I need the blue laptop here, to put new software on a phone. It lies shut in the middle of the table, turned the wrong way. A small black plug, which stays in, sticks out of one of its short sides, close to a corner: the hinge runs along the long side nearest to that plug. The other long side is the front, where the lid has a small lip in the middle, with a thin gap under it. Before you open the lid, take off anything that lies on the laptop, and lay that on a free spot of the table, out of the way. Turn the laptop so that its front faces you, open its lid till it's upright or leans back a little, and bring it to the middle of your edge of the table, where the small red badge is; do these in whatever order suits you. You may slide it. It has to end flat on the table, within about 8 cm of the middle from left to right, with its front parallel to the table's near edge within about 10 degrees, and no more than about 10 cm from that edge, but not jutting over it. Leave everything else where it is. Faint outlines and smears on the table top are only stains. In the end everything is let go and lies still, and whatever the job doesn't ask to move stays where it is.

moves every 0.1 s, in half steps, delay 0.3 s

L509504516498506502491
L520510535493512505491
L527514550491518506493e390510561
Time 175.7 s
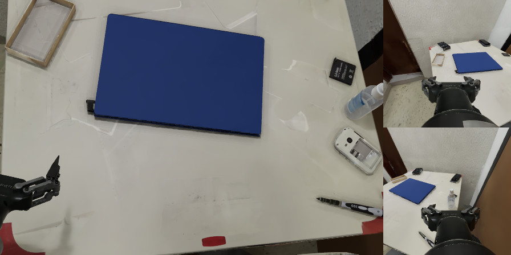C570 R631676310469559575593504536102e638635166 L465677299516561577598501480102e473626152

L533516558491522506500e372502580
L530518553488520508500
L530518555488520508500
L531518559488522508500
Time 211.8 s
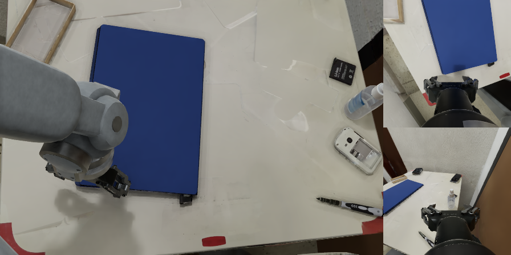C570 R631676310469559575593504536102e638635166 L488706286497600491595500469094e444552283

L501518504
L503518507
L503518505
L503520505
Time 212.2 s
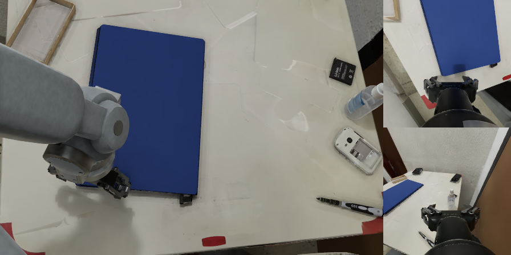C570 R631676310469559575593504536102e638635166 L488710286497600491595500469094e445555286

L501516504
L507506507
L512500511
L514498509
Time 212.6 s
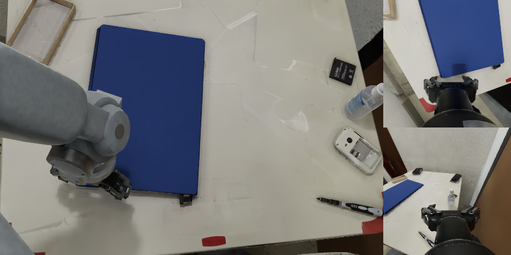C570 R631676310469559575593504536102e638635166 L488713286497600491595500469094e446558288

L511500508
L511500506
L511500506
L517500506500498500500
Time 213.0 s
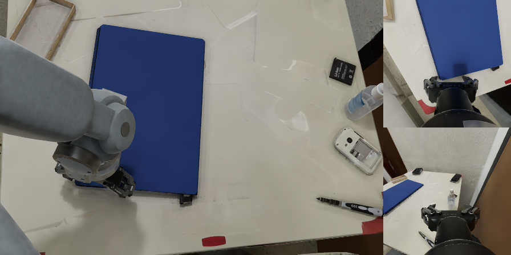C570 R631676310469559575593504536102e638635166 L490714288497600491595500468094e447559290

L524498505500496500500
L530498502500494498500
L536498503501494496500
L534498503501494496500
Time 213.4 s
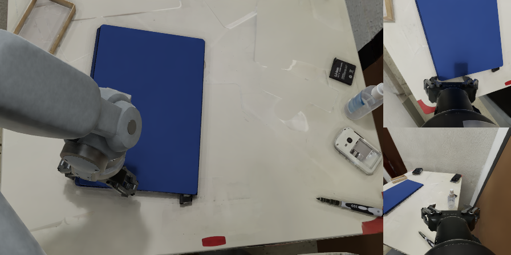C570 R631676310469559575593504536102e638635166 L491714288495599490595502470094e449560291

L536496503501494494500e492516500
L536496503501494496500e488518498
L538496502501494496500
L538498504501494496500
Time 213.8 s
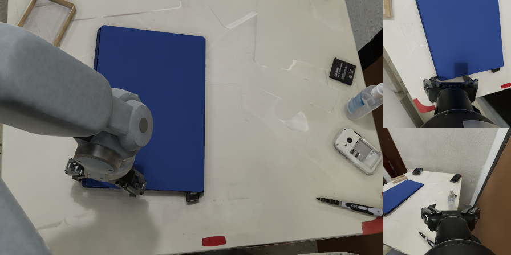C570 R631676310469559575593504536102e638635166 L494714287495599490596502474095e450561293

L536498503501494496500
L534496505501496496500e490520498
L534496505501496496500e485524495
L536496505501494494500
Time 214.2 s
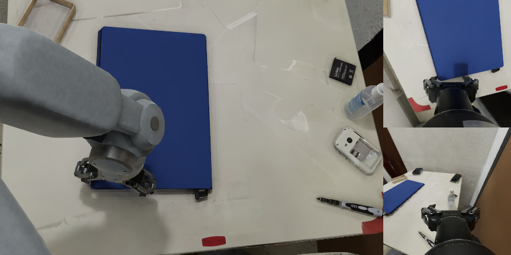C570 R631676310469559575593504536102e638635166 L498714287496599489598502478095e449564293

L538496506501492494500
L536496505503494496500
L536498505503494496500e490528498
L534496505501494496500e481534494
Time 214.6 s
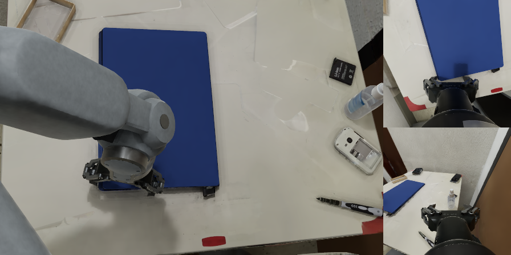C570 R631676310469559575593504536102e638635166 L503714287497599489598502483095e448568293

L538496506501494494500
L535496507501494496500
L535496507501494496500
L535496509501494496500e485536495
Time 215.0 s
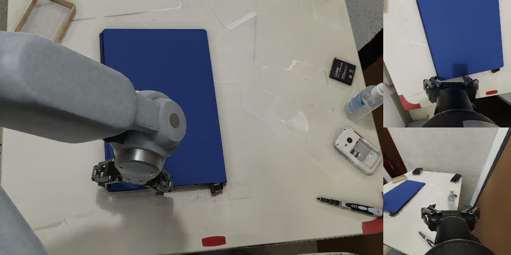C570 R631676310469559575593504536102e638635166 L507714287497599489599502487095e447572293

L535496509503494496500e478544489
L535498509503494495500
L535496509501494494500
L537496510501494496500
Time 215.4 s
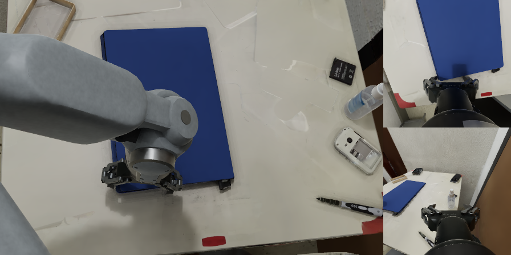C570 R631676310469559575593504536102e638635166 L511714286497599489600502492096e447576294

L534496511503494496500e491540494
L534496511503494496500e482550488
L534496511501494496500
L536496511501494496500
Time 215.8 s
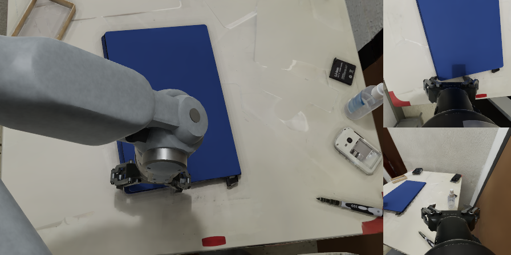C570 R631676310469559575593504536102e638635166 L515714287498599489600502496096e446580294

L534496513503494496500e495536495
L534496513503494495500e488546487
L534496511501492494500
L534496513503494496500
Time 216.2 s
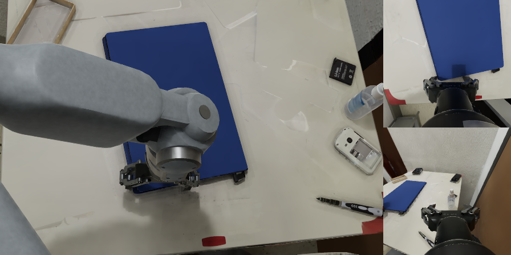C570 R631676310469559575593504536102e638635166 L519714287498599489600502500096e445587294

L532496513503494496500e499538496
L532496513503494496500e494548489
L532496513501492496500
L534496515503494496500
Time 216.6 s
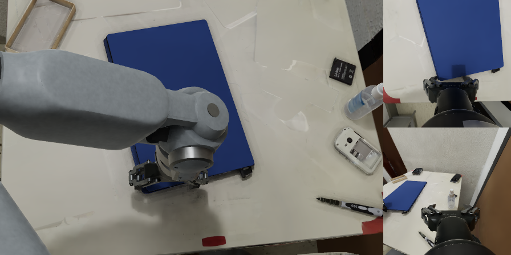C570 R631676310469559575593504536102e638635166 L522714288499599489600502504096e445593293

L534496515503494496500e503534495
L534494515503494495500e500542490
L532494515503492495500
L532496515503494496500
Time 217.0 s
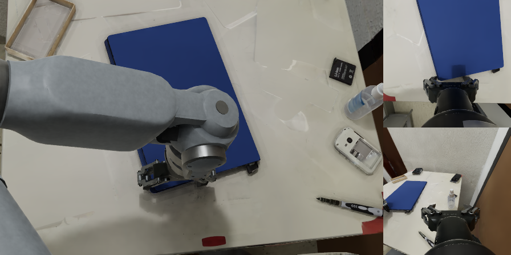C570 R631676310469559575593504536102e638635166 L527714288499599489600502509096e445600292

L531496517505494497500
L531496517505494497500e509532498
L531494517503494496500e507536493
L533496517503492496500
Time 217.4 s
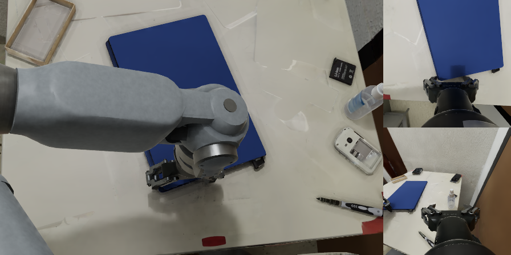C570 R631676310469559575593504536102e638635166 L531714289500599490599502514096e446606292

L533496517505492497500
L531494517505494497500
L529494518503494496500
L531496519503494496500e511524498
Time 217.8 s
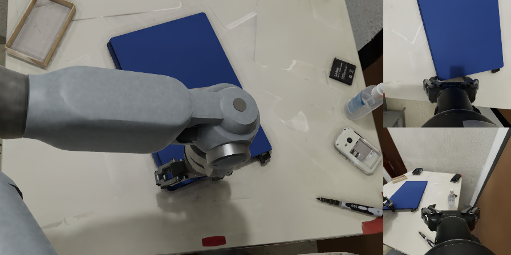C570 R631676310469559575593504536102e638635166 L535714290500600491598502519096e449611292

L531496519505494497500e513528497
L531496519505494497500
L533494519505494497500
L531494520503492496500
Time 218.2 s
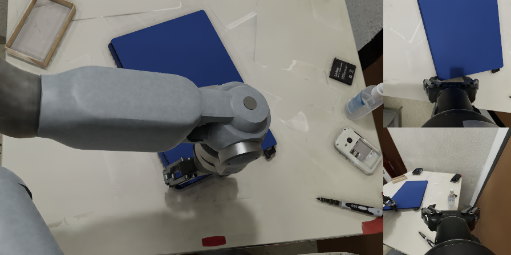C570 R631676310469559575593504536102e638635166 L538714292500600491597502523095e451613293

L531494520503494496500
L528496522505494497500
L528496522505494497500e514518501
L528496522505492497500e515520499
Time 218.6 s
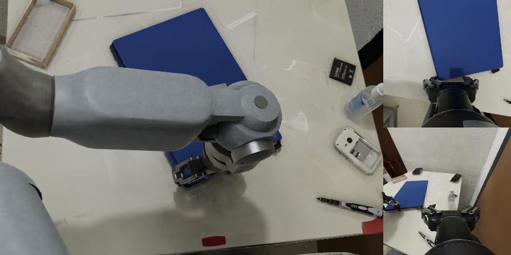C570 R631676310469559575593504536102e638635166 L542714293500600492596502527095e454616294

L530494522505492497500
L530494524505494497500
L528496524505494497500
L526496524505492497500
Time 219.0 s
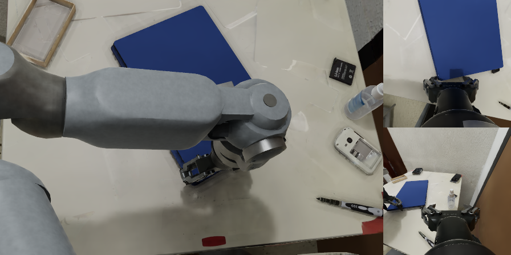C570 R631676310469559575593504536102e638635166 L546714295500600493595502531096e457619294

L528494524505492497500
L528494524505494497500
L526494524503494496500
L528496524502494498500
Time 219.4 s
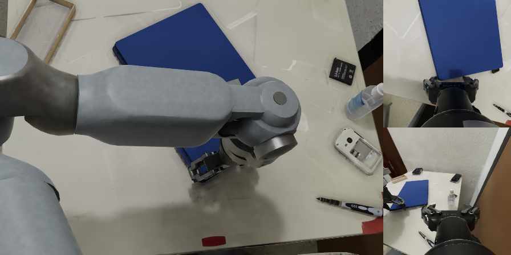C570 R631676310469559575593504536102e638635166 L549714296500600494594502535095e460620295

L527496526504492499500
L527494526505492497500e516514501
L525494526505494497500e514514501
L525496526505492497500
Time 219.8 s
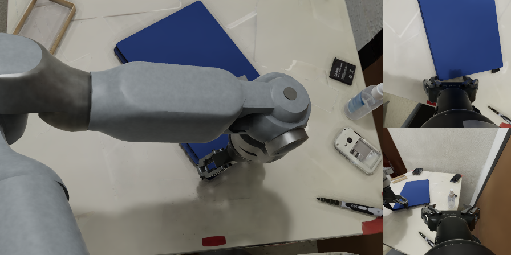C570 R631676310469559575593504536102e638635166 L553714299500600495592502539095e464621297

L527496526505492497500
L525496526505494497500
L523494525505494497500
L520494522505494497500
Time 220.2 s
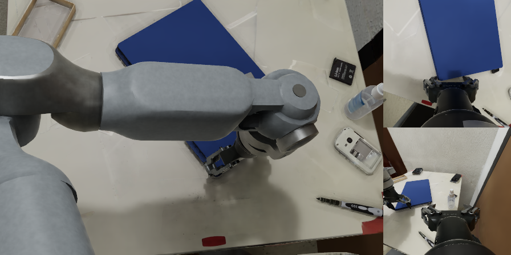C570 R631676310469559575593504536102e638635166 L556714301500600496590502543096e467623297

L520494522504496499500
L518494520504496499500
L520494522505496497500
L518494522505496497500
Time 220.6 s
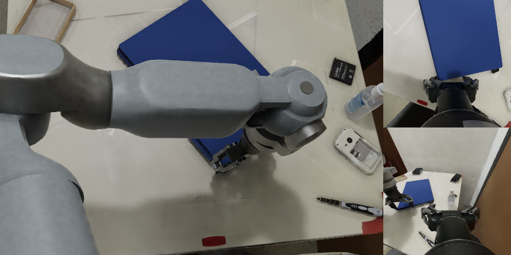C570 R631676310469559575593504536102e638635166 L558714302500600497589502546095e469624298

L516494520505496497500
L513494517
L509494516
L509494516
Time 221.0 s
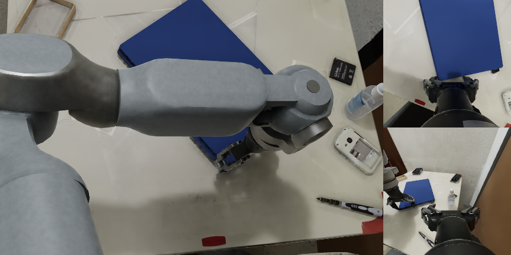C570 R631676310469559575593504536102e638635166 L560714303499600497588502548096e471624299

L509494516
L509494516
L509494516
L509494516
L505490503502500498500
L500486490500500500500
L500464488
L500444490
L499434504503500496500
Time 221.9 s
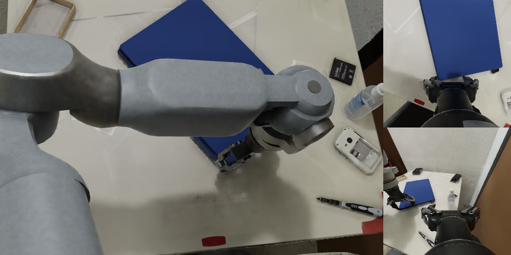C570 R631676310469559575593504536102e638635166 L560714303499600498587502549095e471623299

L497438514
L492460529504502499500
L490480539
L481494553
